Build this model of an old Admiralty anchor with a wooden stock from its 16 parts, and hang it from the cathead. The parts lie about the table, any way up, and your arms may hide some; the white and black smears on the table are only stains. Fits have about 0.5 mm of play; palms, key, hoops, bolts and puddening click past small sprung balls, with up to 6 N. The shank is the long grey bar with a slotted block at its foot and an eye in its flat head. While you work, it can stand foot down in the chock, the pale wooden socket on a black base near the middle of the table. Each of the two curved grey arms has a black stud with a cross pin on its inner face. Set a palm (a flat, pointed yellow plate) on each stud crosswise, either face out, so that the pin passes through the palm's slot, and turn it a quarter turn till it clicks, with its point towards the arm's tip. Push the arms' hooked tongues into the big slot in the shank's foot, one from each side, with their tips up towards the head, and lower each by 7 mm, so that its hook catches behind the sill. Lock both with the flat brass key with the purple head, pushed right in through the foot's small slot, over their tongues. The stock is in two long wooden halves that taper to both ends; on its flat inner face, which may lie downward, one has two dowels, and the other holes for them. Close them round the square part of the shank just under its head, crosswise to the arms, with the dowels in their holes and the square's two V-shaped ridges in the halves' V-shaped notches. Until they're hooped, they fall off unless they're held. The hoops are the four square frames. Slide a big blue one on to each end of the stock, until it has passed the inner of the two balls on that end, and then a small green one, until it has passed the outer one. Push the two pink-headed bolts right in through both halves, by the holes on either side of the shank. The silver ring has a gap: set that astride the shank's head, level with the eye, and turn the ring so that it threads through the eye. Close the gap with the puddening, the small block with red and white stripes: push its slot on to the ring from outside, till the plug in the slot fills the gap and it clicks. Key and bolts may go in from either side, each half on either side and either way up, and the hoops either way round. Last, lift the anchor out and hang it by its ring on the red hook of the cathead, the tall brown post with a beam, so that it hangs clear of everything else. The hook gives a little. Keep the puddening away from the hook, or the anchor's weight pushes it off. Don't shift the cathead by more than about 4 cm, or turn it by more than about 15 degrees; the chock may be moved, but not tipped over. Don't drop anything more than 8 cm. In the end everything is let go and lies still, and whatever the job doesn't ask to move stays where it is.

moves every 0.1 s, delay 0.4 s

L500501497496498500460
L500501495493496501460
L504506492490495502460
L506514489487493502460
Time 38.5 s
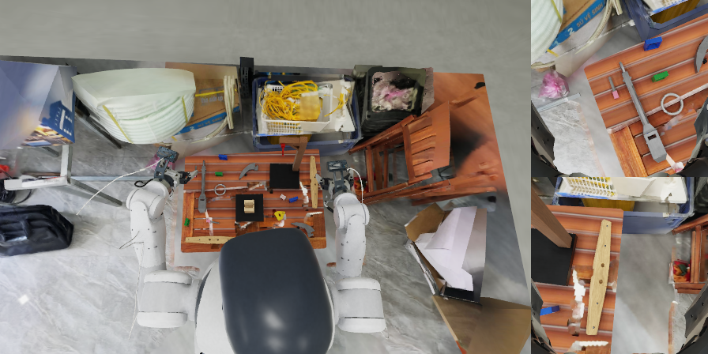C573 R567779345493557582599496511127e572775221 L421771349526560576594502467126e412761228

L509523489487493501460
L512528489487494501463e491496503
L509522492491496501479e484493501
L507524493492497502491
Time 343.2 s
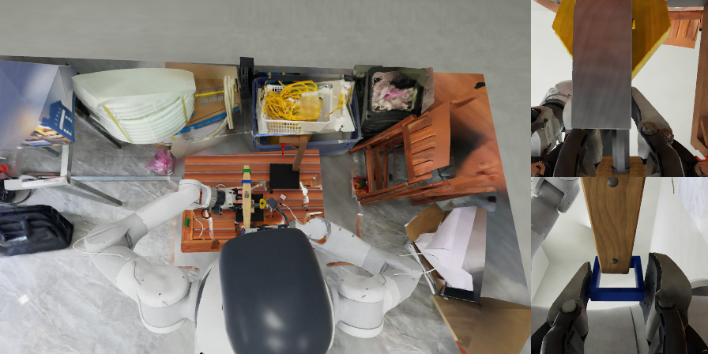C573 R482775283400500498500600501042e611753246 L485796317586551501499500600016e384725266

R498499501
R498499500
hold
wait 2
R500500502
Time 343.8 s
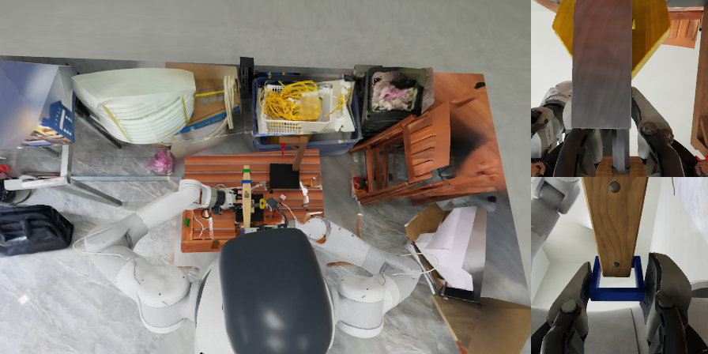C573 R481774283400500498500600500042e610753246 L485796317586551501499500600016e384725266

R500500504
R500500507
R500501508
R500501507
R500501507
R500501507
R500501507
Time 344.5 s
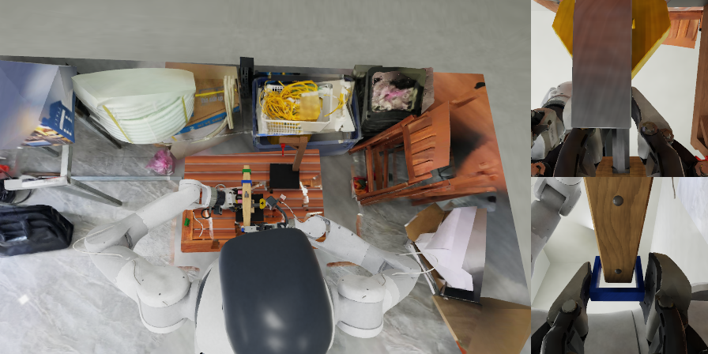C573 R481774285400500498500600500042e610753247 L485796317586551501499500600016e384725266

R501501507
R501501508
R500501508
R500500507
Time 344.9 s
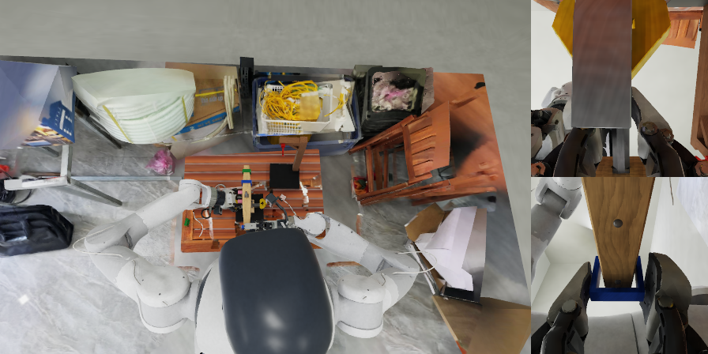C573 R481774288400500499500600500042e609754248 L485796317586551501499500600016e384725266

R500500507
R500501507
R500501507
R500501508
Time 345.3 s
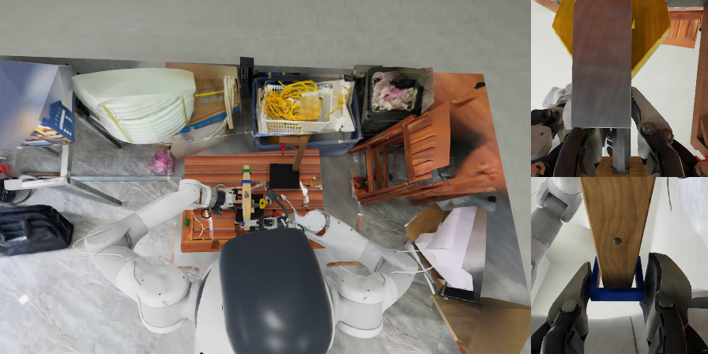C573 R481774290400500499500600500042e608754249 L485796317586551501499500600016e384725266

R500500508
R500501507
R500501507
R500501507
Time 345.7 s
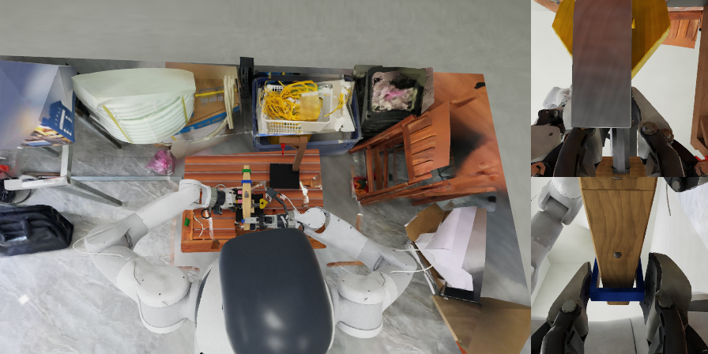C573 R481774292400500498500600500042e607754251 L485796317586551501499500600016e384725266

R500500508
R500500507
R501500507
R501501507
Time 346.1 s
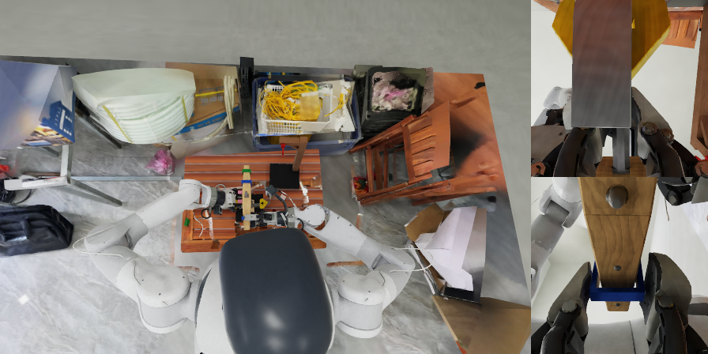C573 R481774295400500498500600500042e606755252 L485796317586551501499500600016e384725266

R500501507
R500500507
R500500507
R501501508
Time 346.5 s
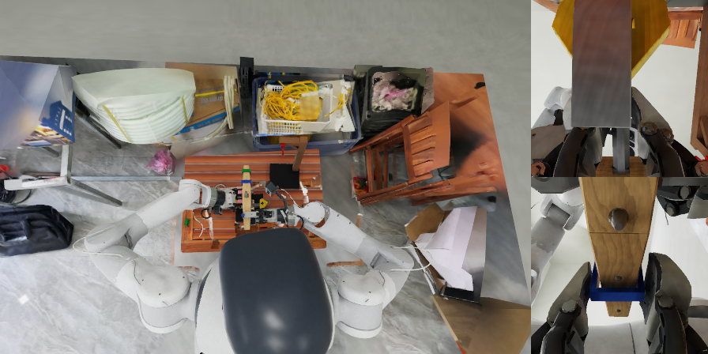C573 R481774298400500498500600500042e605755253 L485796317586551501499500600016e384725266

R501501508
R501500509
R500500507
R500500508
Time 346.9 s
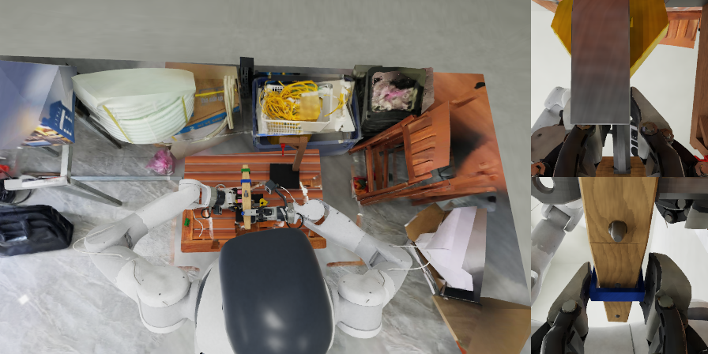C573 R481774300400500498500600500042e604755254 L485796317586551501499500600016e384725266

R501500508
R501500507
R501500506
R501500505
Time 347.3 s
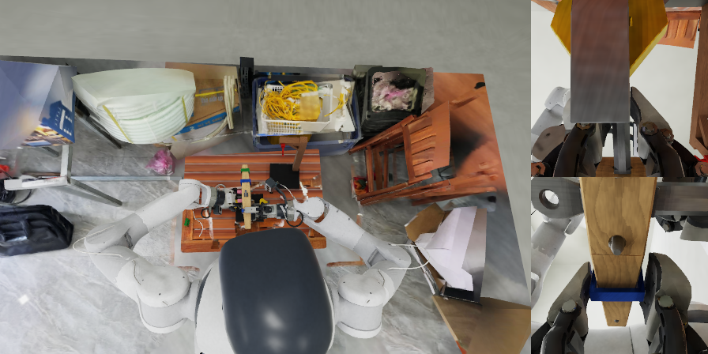C573 R481774302400500498500600500042e603755256 L485796317586551501499500600016e384725266

R502500505
R502500504
R501500504e498503497
R501500504
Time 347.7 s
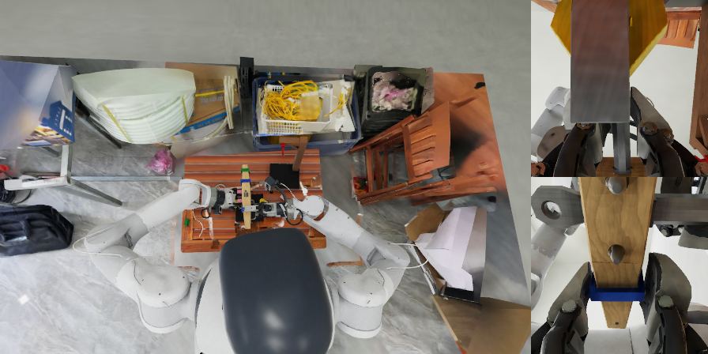C573 R480774303400500498500600500042e603755256 L485796317586551501499500600016e384725266

R502500504
R502500504
R501500504
R501500504500501499514 L500500500500500500514
R502500504500501499514 L500500500500500500513
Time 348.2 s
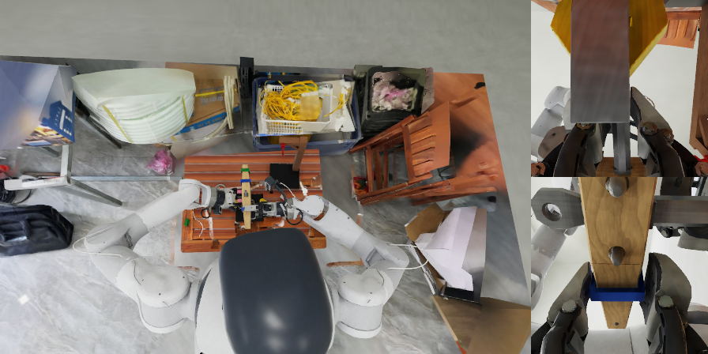C573 R480774304400500498500600500042e602756256 L485796317586551501499500600016e384725266

R502499502500500500511 L501500500500500499510
R501500500 L501500500
L500501499
hold
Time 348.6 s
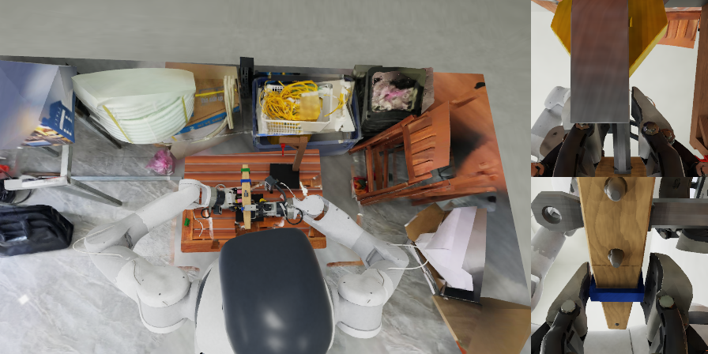C573 R480774304400501498501600500048e602756256 L485796317586551501499500600022e384725266

hold
R513500500 L488493499
R527500499 L477486499
R531502501501501498500 L468485499501501507500
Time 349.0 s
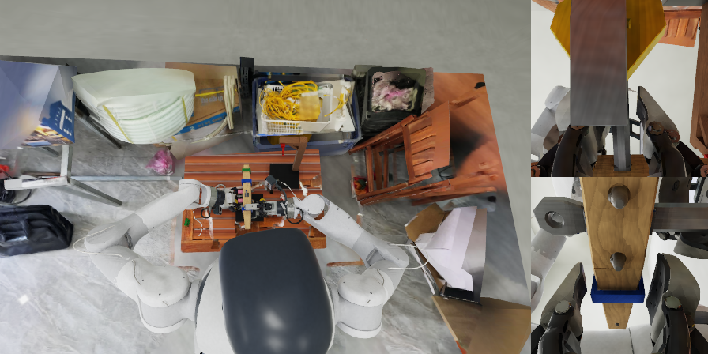C573 R481774305400501498501600500055e603756256 L485796317586551501499499600028e383725266

R528502501501501496500 L467485499502502513500
R518500500501501497500 L479487500502502510500
R507500499 L479492497502502509500
L471497493501503512500
L470498494501503512500
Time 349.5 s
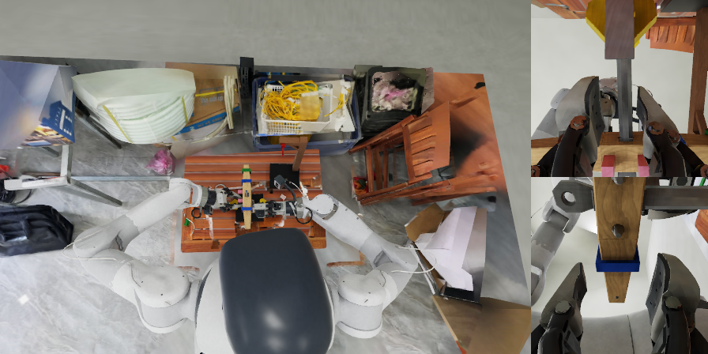C573 R490774305400502499502600501055e608753253 L474793316582557500500500600028e379719262

L472500494501502511500
L469503491501502511500
L466504490501503512500
L480502494501502507500
